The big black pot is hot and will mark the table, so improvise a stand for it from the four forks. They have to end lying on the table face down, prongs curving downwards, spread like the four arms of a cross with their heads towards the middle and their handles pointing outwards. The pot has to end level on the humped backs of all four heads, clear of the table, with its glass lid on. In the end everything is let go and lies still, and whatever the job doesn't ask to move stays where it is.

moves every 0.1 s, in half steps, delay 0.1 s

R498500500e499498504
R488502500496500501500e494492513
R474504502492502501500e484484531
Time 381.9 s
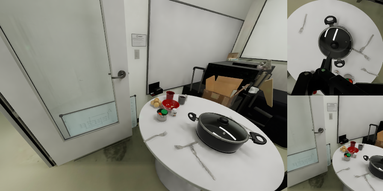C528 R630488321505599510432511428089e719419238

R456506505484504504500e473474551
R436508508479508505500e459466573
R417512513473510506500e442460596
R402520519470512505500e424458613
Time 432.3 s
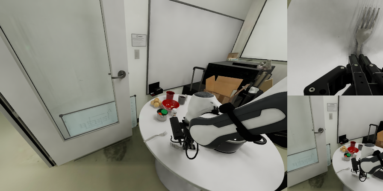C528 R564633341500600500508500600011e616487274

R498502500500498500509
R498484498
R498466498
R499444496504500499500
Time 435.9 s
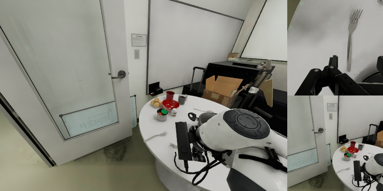C528 R563616333505590544509456589069e622491234

R501528506500502500460
R502552514500502500460
R502552514500502500460
R497562521500502502466
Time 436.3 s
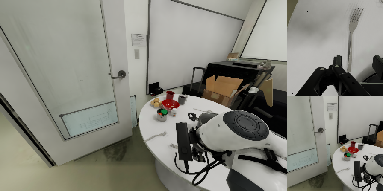C528 R565618333506590544509456589052e622492234

R493564523500502502475
R490562524498502502485
R487552518499502504494
R487544518
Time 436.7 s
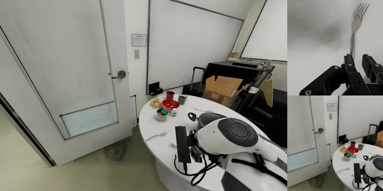C528 R566625337506589545509455589022e621498237

R486538514
R488536512
R487532510
R488530512
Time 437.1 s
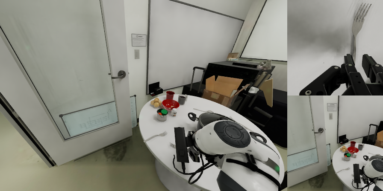C528 R566629339506589545509455589022e620501240

R490528514
R489526510
R489524510496502503494
R489524508496502503494
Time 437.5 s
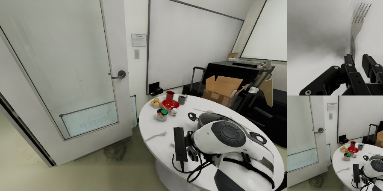C528 R566630341506589545509454589021e620503241

R491522505
R490518502
R490516500
R490516500
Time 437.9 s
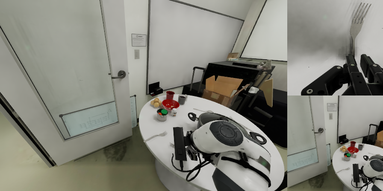C528 R566631341506589545509455589016e620503242

R490516500
R492514501
R496508503
R498504500
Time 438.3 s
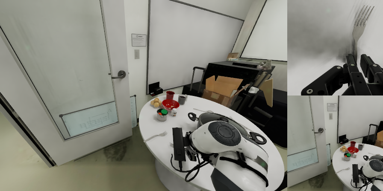C528 R565633341505590544510456589016e619504244

hold
hold
hold
hold
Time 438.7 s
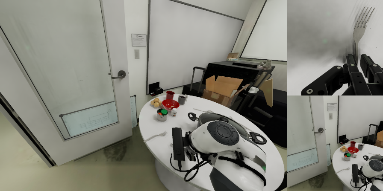C528 R564633341505590543510456589016e619504244

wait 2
R503500506
R503500510
R504502514502500500494
R505502517502500500494
R502504516500500500495
R502504514
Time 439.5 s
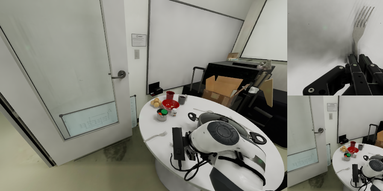C528 R565634342505590544510456589010e619504245

R500502510500500498489
R497502509500500498489
R497502507500498498489
R499502506500498498494
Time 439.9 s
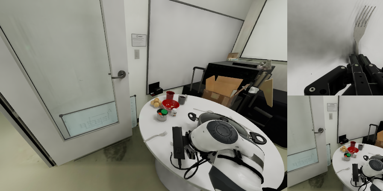C528 R565634343505590544511456589006e619505245

R499490506500498498494
R499478506500498498494
R499450506496500499494
R499424504494502499494
R502402500486506500494
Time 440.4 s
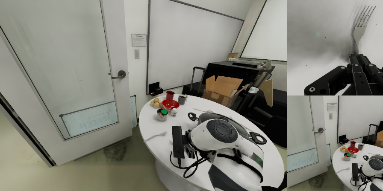C528 R564631345504589545512455589006e619502246

R509390493478508501494e492374513
R520386485472512500494
R526386482466512501494
R532388483466512501494
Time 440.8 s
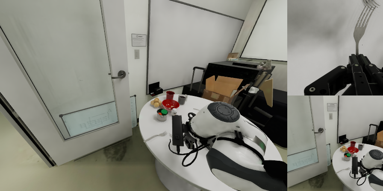C528 R563617347503592539517461590006e618490247

R538392484464512502494
R547398487464512502494
R553404488464512504494
R564414494464512505494
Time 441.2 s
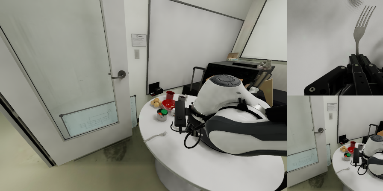C528 R566603349503596528524472593006e619475252

R570420497464510505494
R577432500465510507494
R579438502465510509494
R582448504465512511494
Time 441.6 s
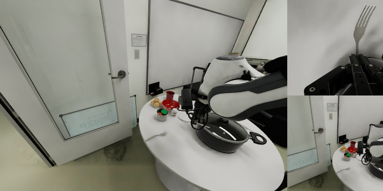C528 R576593355502598517531483594006e621463259

R582454506466512513494
R582460506466510513494
R580464506466510515494
R578468508466510515494
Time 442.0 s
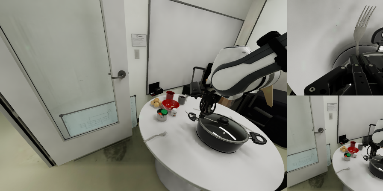C528 R587589360500600508537493593006e624456267

R576470509466510517494
R574474509469510519494
R573476511469510519494
R571478511469510521494
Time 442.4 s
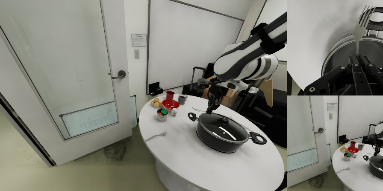C528 R601587368494600495544507590006e628451279

R569480512471510521494
R567482514471510523494
R565484514471510523494
R561486515473510522494
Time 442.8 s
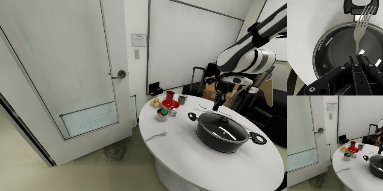C528 R614587374488598485549520585006e632449290

R558488519473510524494
R554492522473510524494
R552496524475510524494
R551502529475510524494
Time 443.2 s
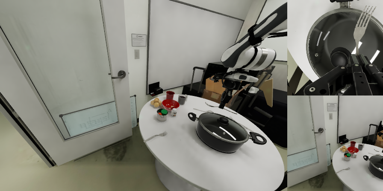C528 R627586380479595476553532579006e637450301

R551510531477508524494
R551518531477508524494
R552524533477508524494
R550532533477510524494
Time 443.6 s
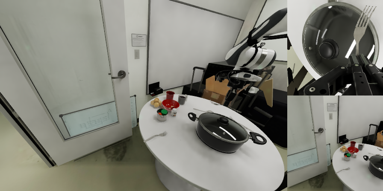C528 R638587386469590469555544571006e643453313

R548538533479510523494
R543546532479508523494
R541552530479508523494
R533562527479508523494
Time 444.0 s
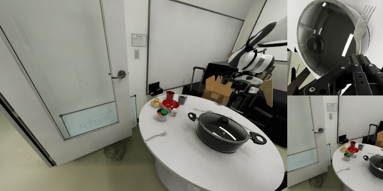C528 R649593391460584464555554563006e651461325

R526570526480508525494
R517578520480508525494
R510584515480508525494
R502588510482508525494
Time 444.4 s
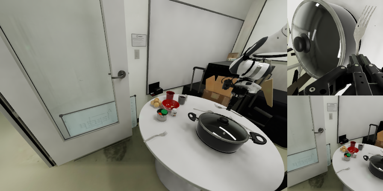C528 R655604395450577460554564554006e659473336

R495590507482508525494
R488588504482508525494
R484580502484508525494
R482560503485506521494
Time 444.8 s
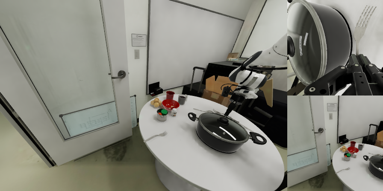C528 R657618396441569458550572547006e668487342

R482548501488504516494
R480538501490504514494
R478530501490502512494
R480524499490502512494
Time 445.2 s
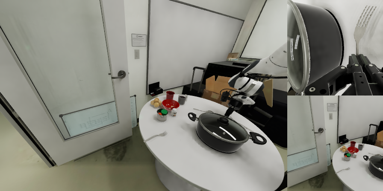C528 R657626396437565458548575545006e673496344

R481518497491502509494
R483516497491502509494
R483512495491502507494
R483512495493502507494
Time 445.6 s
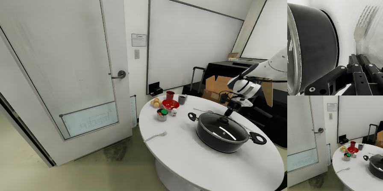C528 R657630397436564457547577544006e675501345

R483512493493502507494
R485510492493502507494e523518503
R485506492493502507494e521514503
R489506492495500505494
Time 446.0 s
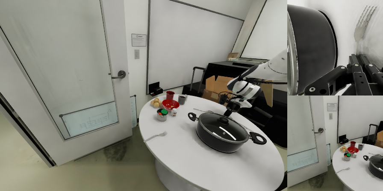C528 R656631397434562457546578542006e677503345

R493506493
R493506493
R493506491
R495506493
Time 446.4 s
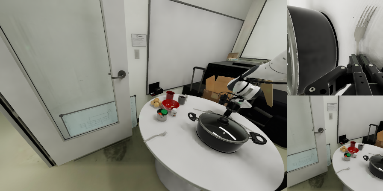C528 R655631397433561457545579542006e678504345

R497506492
R499506492
R501506492
R501506494
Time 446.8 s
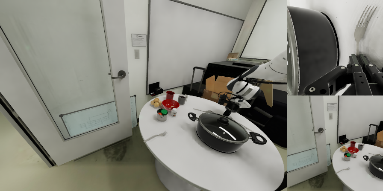C528 R655631397433561457545579542006e678504345

R501506494
R501506494
R501506494
R501506494
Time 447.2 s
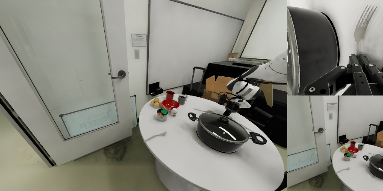C528 R654631397433560456544580541006e679505345

R501506494
R503506493
R503506495
R503504495
R508504501
R511504504
R518502509
R523502515
R530500522500500498514
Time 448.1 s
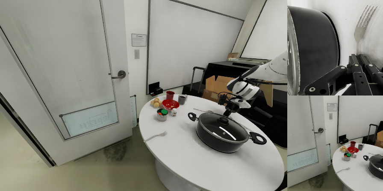C528 R654631397433559456544580541006e679505345

R537498529
R539494532
R536486539502500498495e543508505
R533486533509500493493e519482507
